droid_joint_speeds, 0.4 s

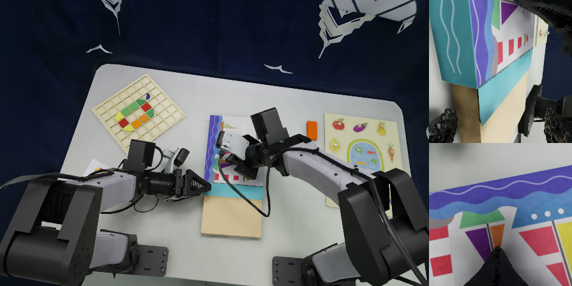R joints 27 94 46 -17 -27 -45, 270 -8 48, 13 57 -81, 98 -22 0, 0. L joints -5 83 18 -4 62 -19, 183 63 52, 8 -90 -44, -3 -44 90, 70. Camera -13 22 793, 41 2 -91, 8 -100 1

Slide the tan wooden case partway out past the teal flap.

[0.00, 0.00, 0.00, 0.00, 0.00, 0.00, 1.00, -0.03, -0.01, -0.02, 0.12, -0.02, -0.11, 0.26]
